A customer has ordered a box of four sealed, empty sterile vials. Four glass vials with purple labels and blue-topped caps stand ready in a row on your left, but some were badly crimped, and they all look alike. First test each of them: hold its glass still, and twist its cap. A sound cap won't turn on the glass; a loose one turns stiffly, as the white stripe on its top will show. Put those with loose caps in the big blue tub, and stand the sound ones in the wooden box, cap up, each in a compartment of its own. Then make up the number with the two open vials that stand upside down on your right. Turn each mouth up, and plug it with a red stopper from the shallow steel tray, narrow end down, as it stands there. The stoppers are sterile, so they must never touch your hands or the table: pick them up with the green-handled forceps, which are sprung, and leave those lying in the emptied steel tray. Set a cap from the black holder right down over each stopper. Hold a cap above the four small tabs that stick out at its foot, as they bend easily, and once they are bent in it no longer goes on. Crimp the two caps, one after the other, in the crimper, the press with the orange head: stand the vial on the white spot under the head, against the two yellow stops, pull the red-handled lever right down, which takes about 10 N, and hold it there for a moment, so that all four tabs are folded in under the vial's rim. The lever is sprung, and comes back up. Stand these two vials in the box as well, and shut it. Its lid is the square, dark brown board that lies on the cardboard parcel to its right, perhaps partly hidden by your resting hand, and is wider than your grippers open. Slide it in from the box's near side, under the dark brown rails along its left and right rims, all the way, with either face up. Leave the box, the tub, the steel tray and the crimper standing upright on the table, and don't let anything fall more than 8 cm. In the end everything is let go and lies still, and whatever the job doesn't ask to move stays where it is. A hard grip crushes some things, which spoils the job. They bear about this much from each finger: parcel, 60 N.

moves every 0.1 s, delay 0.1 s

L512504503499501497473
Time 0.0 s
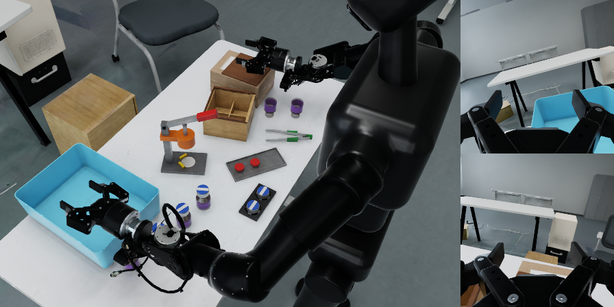C549 R508723562407502536535486593088e621691525 L409715409414495551452475416089e511692342

L525508506498501494473
L543515510496502489483
L556520513494503485500
L563522515494504484500
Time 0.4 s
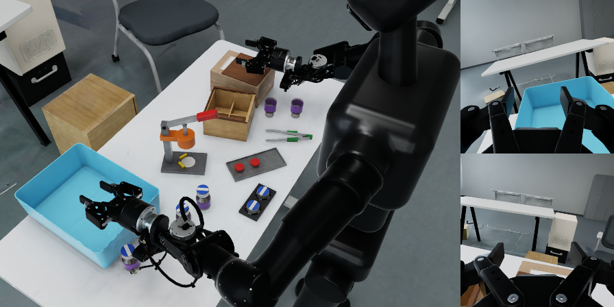C549 R508723562407502536535486593088e621691525 L422720412415507552448478417062e514690336

L563522515495504485500
L562525514495504485500
L561527514495504485500
L560529514495504485500e517514497
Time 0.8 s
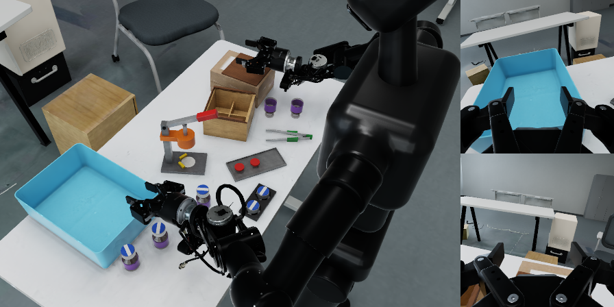C549 R508723562407502536535486593088e621691525 L447729419421529554440484422062e518688330

L560530515495504485500e520522501
L559532515496503485500
L558533515496503485500
L557535515495503485500
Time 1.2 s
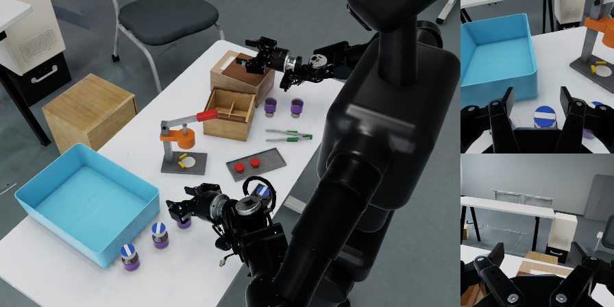C549 R508723562407502536535486593088e621691525 L471742424432549555434491426062e525695330

L556533515496503486500e541535514
L543525512498501488500e537528512
L532519508499500491500
L514508504500500496500
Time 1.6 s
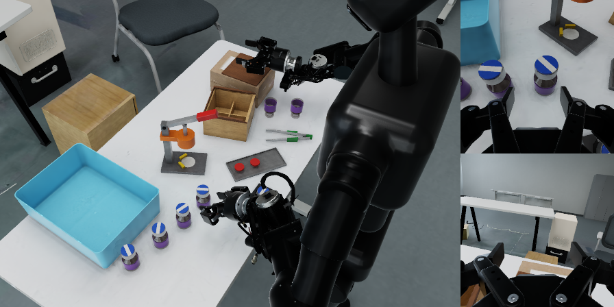C549 R508723562407502536535486593088e621691525 L490754429444563554430499428062e536705335

L506503501
hold
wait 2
L495507505
L489514511
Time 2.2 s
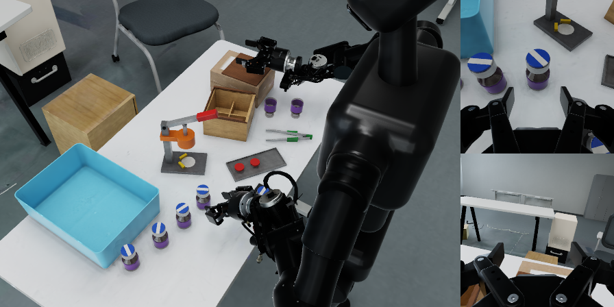C549 R508723562407502536535486593088e621691525 L492756430446565554430500429062e538707336

L485517516e504513520
L484518518e505514522
L485519516
L484517516
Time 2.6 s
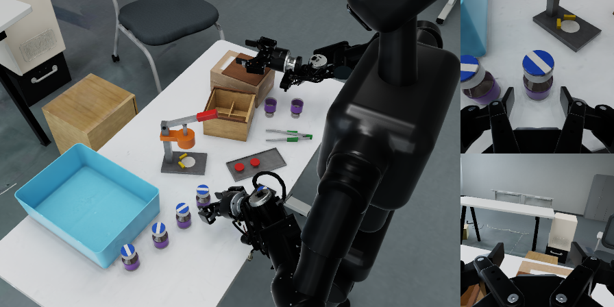C549 R508723562407502536535486593088e621691525 L487763436446565554430501429062e538711343

L489509511500500501460
L496503506500500501460e507506508
L499500503500500500460e509505504
L501500501500500499460
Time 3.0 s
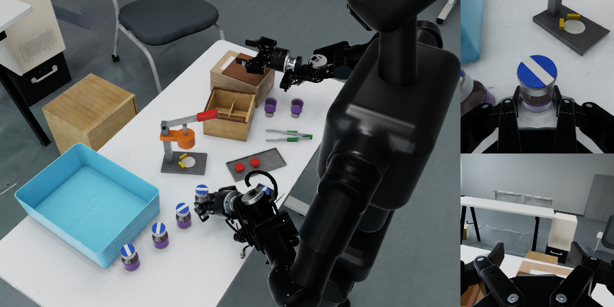C549 R508723562407502536535486593088e621691525 L483767439445565553430500429042e537713347

L501500501500500500460
L501500500500500500460
hold
R501499486502496496468 L501489501
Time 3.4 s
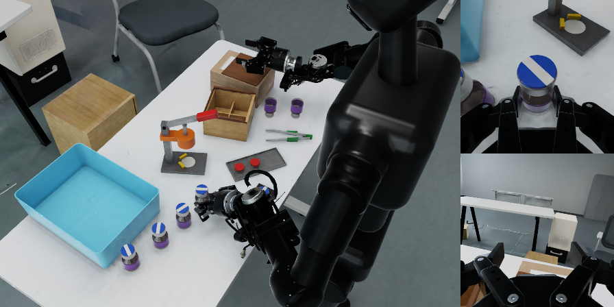C549 R508723562407502536535486593088e622691525 L483767439446565553430500429042e538713348

R502498472504492492468 L501477502501501501490
R505497454507487487478 L509469513504511505490
R507496440509484483495 L519469522505521507490
R507494434509482481500 L526471528506528509490
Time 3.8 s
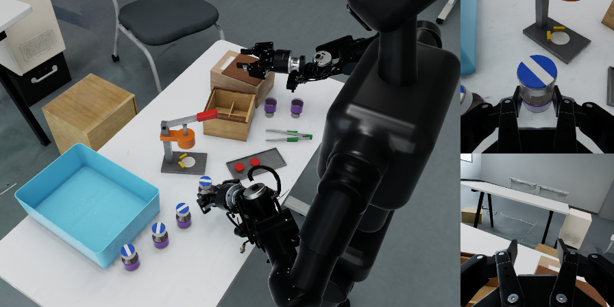C549 R509723547404514523519475595057e626684528 L487758443450562561422500437042e536711345

R507493433509481481500 L526471531507530511490
R506491433510481482500 L528473531506531511490
R506492432510481482500 L528472532507531512490
R505491431509481482500 L527472532507531512490
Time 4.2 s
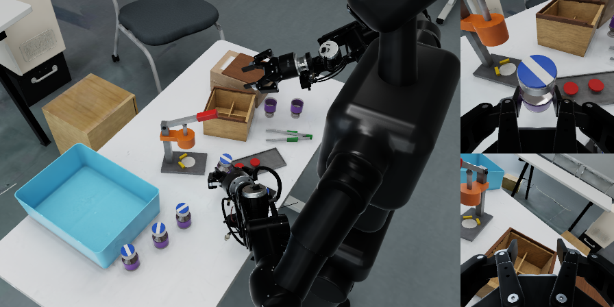C549 R513722519409541502485462591056e627673532 L500747456476549584403492477042e525705342

R505490431509481483500 L528474533507531511490
R504489430509481483500 L521477527506525509490
R503489429509480483500 L515482520505518507490
R502488429508480484500e421437500 L507490511503509504490
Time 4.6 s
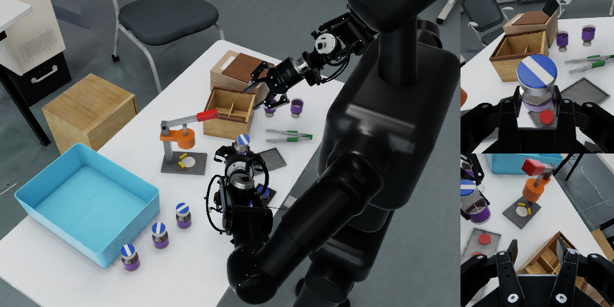C549 R516721492426566486451461578056e615668534 L511738468506540591403480515042e515700347

R503488433511480483500e413412482 L501496505
R502490447512483486500e428425473 L499498502
R500491461511486490500e446441469 L500498502
R497493482506493497500 L500498501
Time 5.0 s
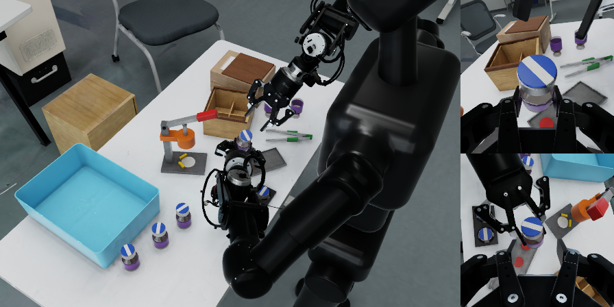C549 R519718468447582478427468560056e589646530 L512737469509539591405477519042e513699349

R498497496 L500498501
L500498501
hold
hold
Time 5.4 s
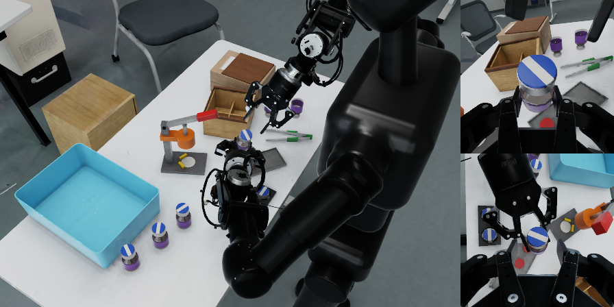C549 R518717465449583479424467557056e583640526 L512737470509539592405477519042e513699349

hold
R495509498499499500500
R490518497
R490523495
R489522493e481499487
R493514495499500500495e486490487
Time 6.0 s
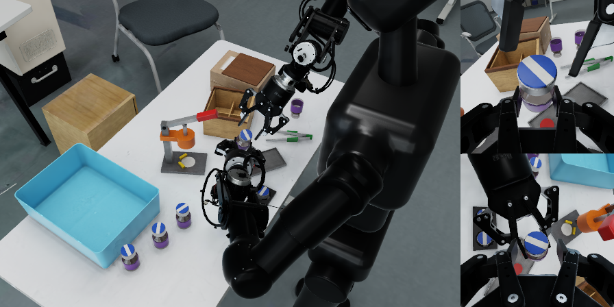C549 R514723464449583478424468557056e580643524 L512736470509539592405477519042e513699349

R497505499500500501495
R498501500500500500490
R500501500500499500490e496488493
R500501500500499500490e496484491
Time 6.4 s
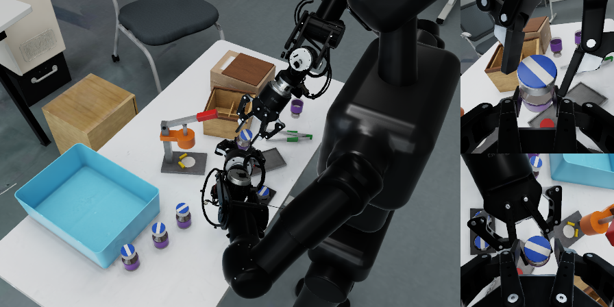C549 R513726463448583477424468557047e577640521 L512736470509539592405477519042e513699349

R500500500501499500490
R500499499501494498490
R501500500502490496490
R501500500503484494490e497480488
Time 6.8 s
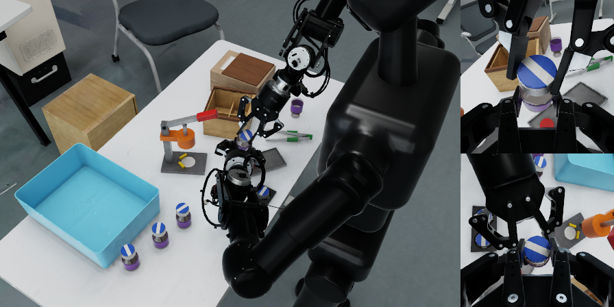C549 R513726463451584476420469552037e576637519 L512737470509539592405477520042e513699349

R501500500504479493495e494480485
R501500501504477493495
R501500500504477493495
R500500501504480493505
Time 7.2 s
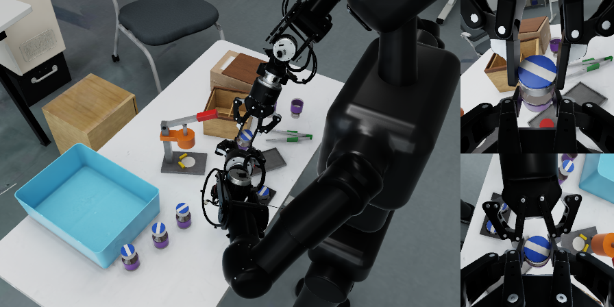C549 R513726463469589468406476524037e574632515 L512737470509539592405477520042e513699349

R500500501504482494500
R500500501502490497500
R500499501501497500500
hold
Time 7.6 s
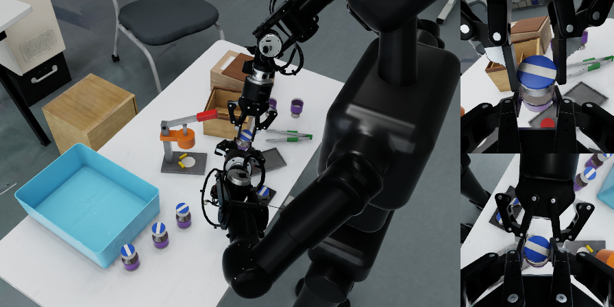C549 R513727463481592466402482506037e570631511 L512737470509539592405477519042e513699349

hold
hold
hold
hold
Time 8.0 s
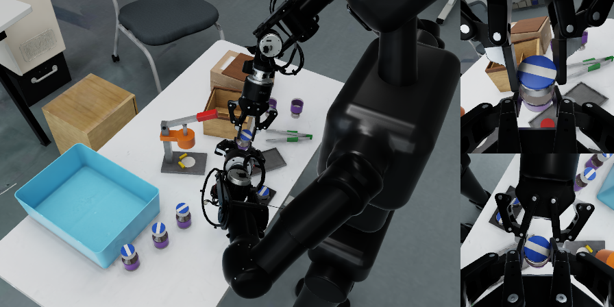C549 R513726463481592466402482505037e570631511 L512736470509539592405477519042e513699349

hold
hold
hold
hold
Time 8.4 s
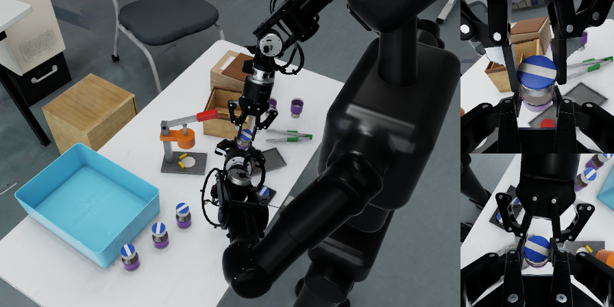C549 R514726463481592466402481504037e570631510 L512736470509539592405477519042e513699349

R500500500500500500520
R500500500500500500520
R499500500500500500514
hold
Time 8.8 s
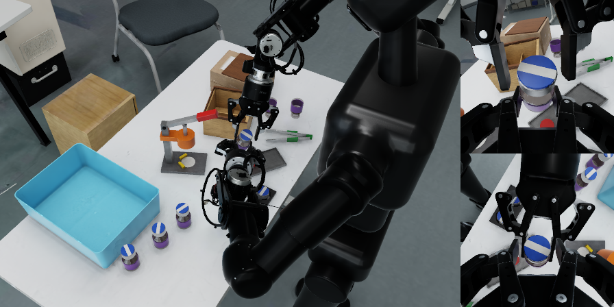C549 R514726463481592466402481504055e570630510 L512736470509539592405477519042e513699349

hold
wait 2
R503489504
R506478508
R505477507498512505500 L486501492499495499490
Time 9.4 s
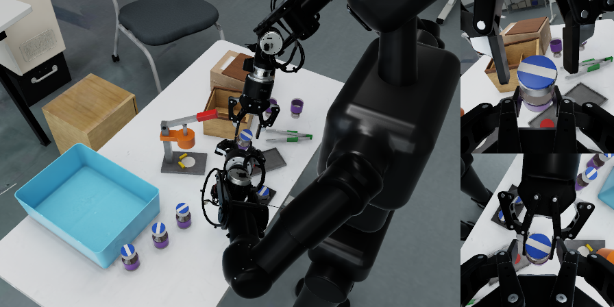C549 R514724464482592467402482504056e572629511 L512736470509539592405477519042e513699349

R505482504497523508500 L472501485497490497490
R510490501496527509500e524492515 L452502474495483495490
R508494499495530511500e517499512 L441501468495479494490
R510498499497524508500 L435502464494477494490
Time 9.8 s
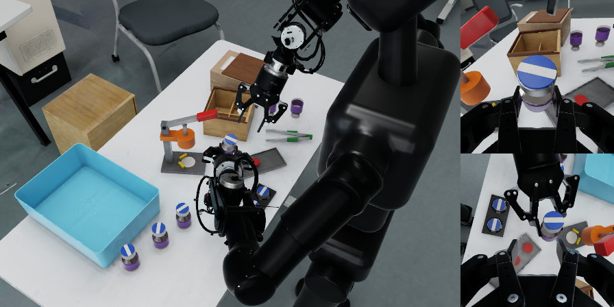C549 R515717465459587472412471538056e580625516 L498736463495543590401484503042e513697344

R509500498498517505500 L436501464494477493490
R505500498498508502500 L436501463494477493490
R503501499 L434501463494477493490
Re499491494 L435501463494477494490
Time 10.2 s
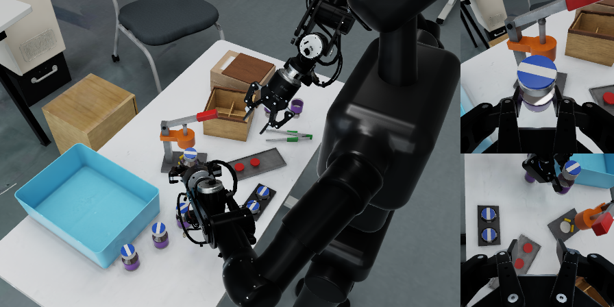C549 R518717465449583479424467556056e582626518 L472737448472552580405494470042e514693339

Re499490492 L434499464494477494490
L435499466495477494490e484487508
L435498467495477494490e481484512
L445508474493482493490
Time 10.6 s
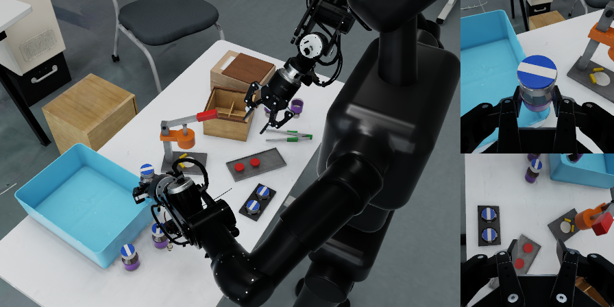C549 R518717465449583479424467556056e582624517 L445739432453563563420500440042e510691342

L455516483494486491490
L473531499495492487490
Re499493494 L483540508494495486490e479489546
Re499493493 L491541513494498487490e482487550
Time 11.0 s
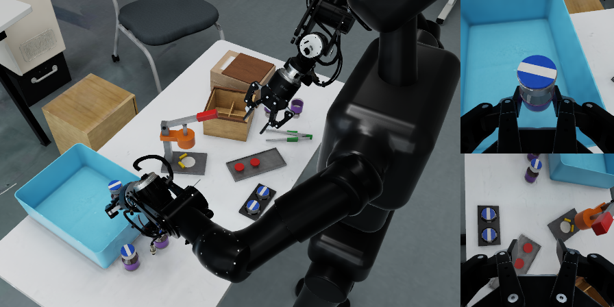C549 R518717465449583479424468557056e582624516 L430749426455575547432505427042e503688354

L490535512495499489490
L494525508497499494490
L498515506
L500507503
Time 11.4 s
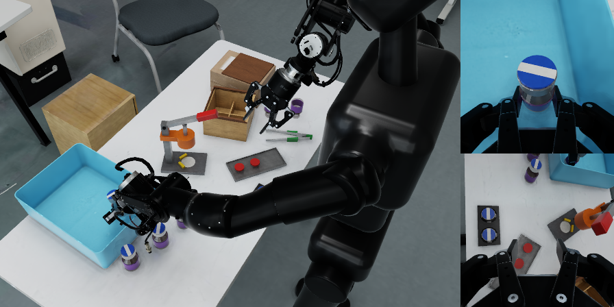C549 R518717465449583479424467556056e581623515 L427762430464583542435510425042e498685371

L500502500
hold
hold
hold
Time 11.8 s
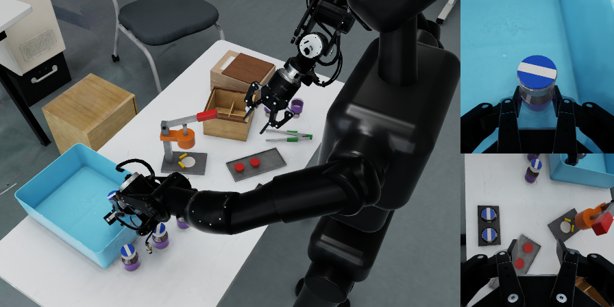C549 R518717465449583479424467556056e581622515 L427763430464583542435510425042e499685373

L500500500500500500514
L500500500500500500510
L500500500500500500508
hold
hold
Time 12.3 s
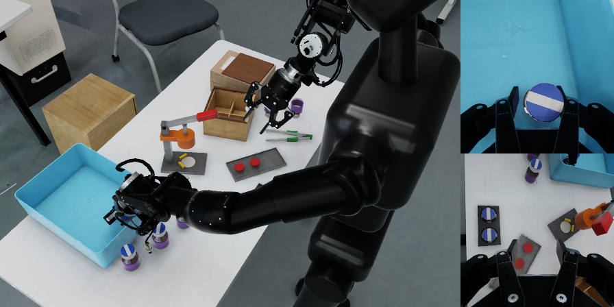C549 R518717465449583479424467556056e581622515 L427763430464583542435510425051e499685373

hold
L503488497
L506475493
L509457486
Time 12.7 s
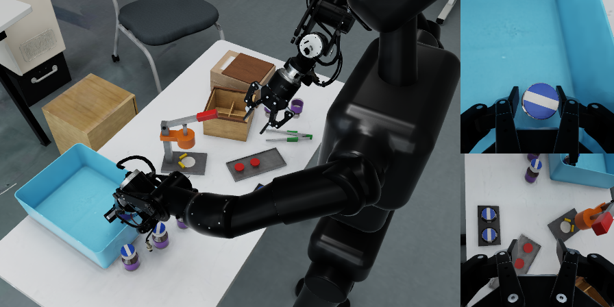C549 R518717465449583479424467556056e581622515 L428760430464583542434510425051e498684369

L512446481
L524456478500501503511
L534470477500500506511
L553491478501499506506
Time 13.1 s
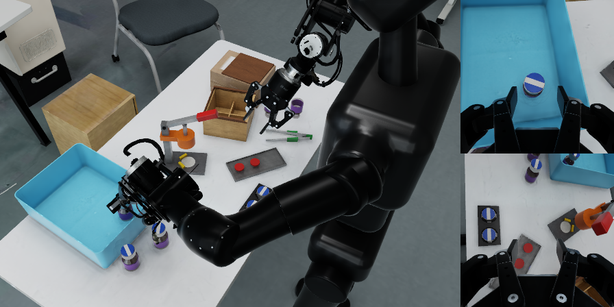C549 R518717465449583479424467556056e581622515 L436741424462582543435509425057e498674350

L562502479502499507500e521485453
L566514480502500506500e520487462
L563517481502499507500
L559528488503499508500
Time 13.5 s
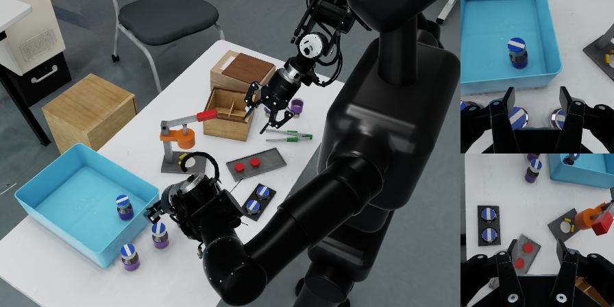C549 R518717465449583479424467556056e581622515 L459741418451574546435505424061e507673333

L557539493503499508500
L545536496503499505500
L535530498502498502500
L518517497e532530495
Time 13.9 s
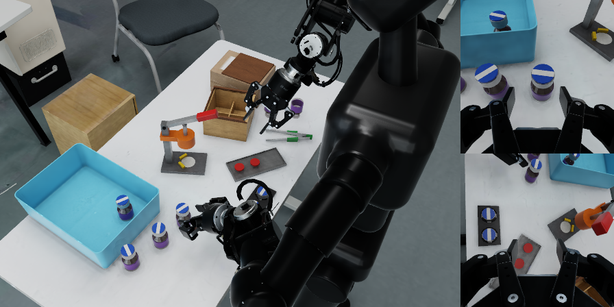C549 R518717465449583479424467556056e581622515 L477752416441564549435499424061e517684328

L511511497500498497500
L501502499
hold
hold
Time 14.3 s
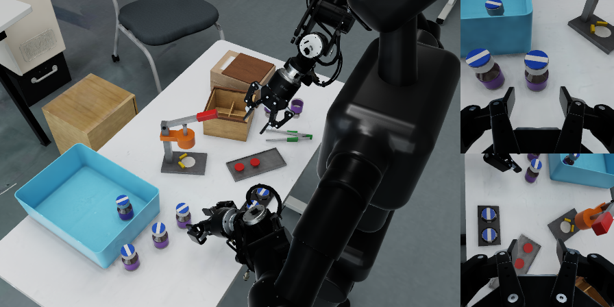C549 R518717465449583479424467556056e581622515 L480755415441564549437500423061e524692328

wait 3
L494507504
L488513509
L484516514
L483518517e503520518
L483518516e505520518
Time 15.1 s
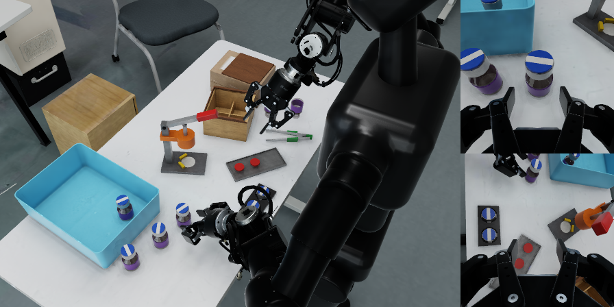C549 R518717465449583479424467556056e581622515 L475761419441565548437499423061e524696332

L485517515
L491511510501500500460
L495503506501501500460
L499501503500501500460
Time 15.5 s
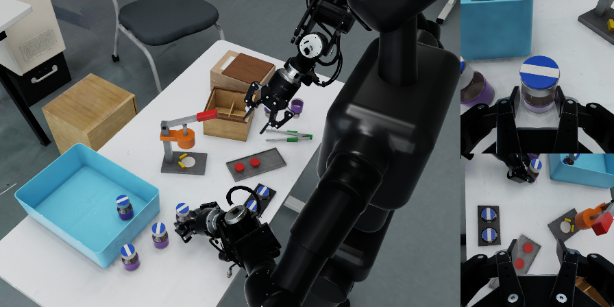C549 R518717465449583479424467556056e581622515 L470767423441564548437500423045e524701337

L500500501500500500460e505504501
L501500501500500500460e505504500
L501500500500500499460
hold
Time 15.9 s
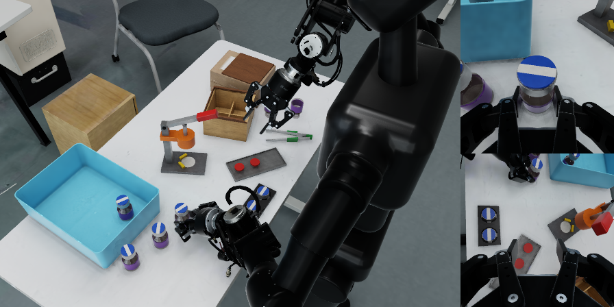C549 R518717465449583479424467556056e581622515 L470767423441565548436500423042e525702337

L502487502500501500490
L503474504501502501490
L516466521504513505490
L531469536505525508490
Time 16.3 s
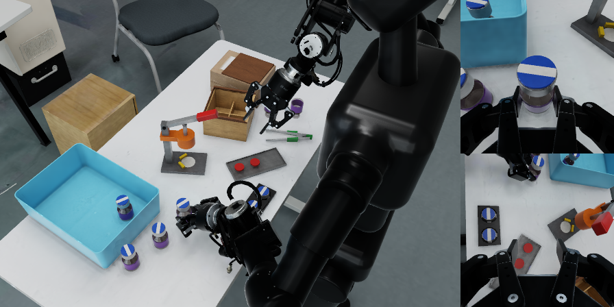C549 R518717465449583479424467556056e581622515 L472761426443564552433500426042e524700336

L542472546506531510490e494493497
L542471549507533511490e490495503
L545472551507534510490
L544471551507534511490
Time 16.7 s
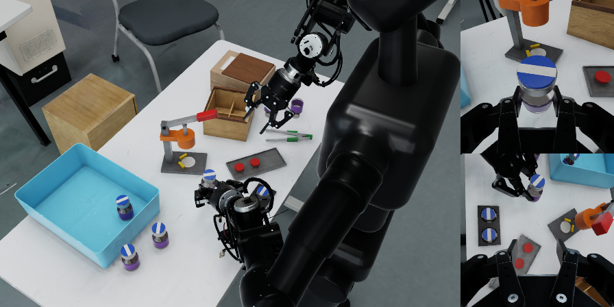C549 R518717465449583479424467556056e581622515 L490750445466552578407494464042e520697336

L542471550508533511490
L543471551508533510490
L532477540506525508490
L521481530505517506490
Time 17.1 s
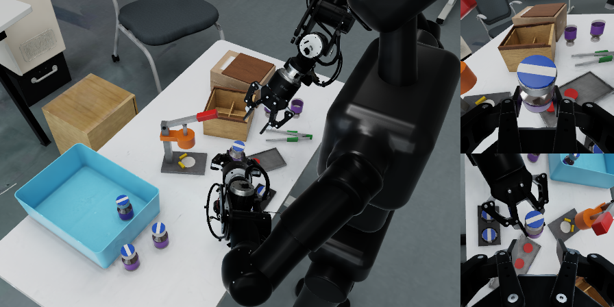C549 R518717465449583479424467556056e581622515 L508740464501541591402482509042e512695345

L510490516503508503490
L502494507
L499498502
L499497501
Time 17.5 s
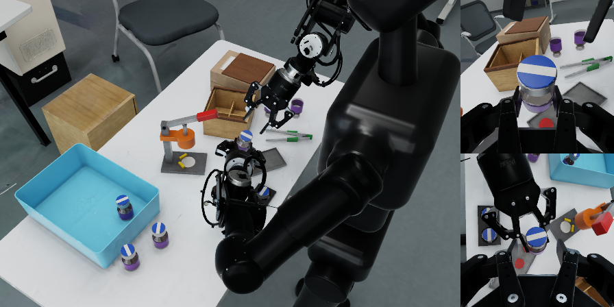C549 R518717465449583479424467556056e581622515 L512737470509539592404478519042e509695350

L500497502
L500497502
L500497501
L500498501
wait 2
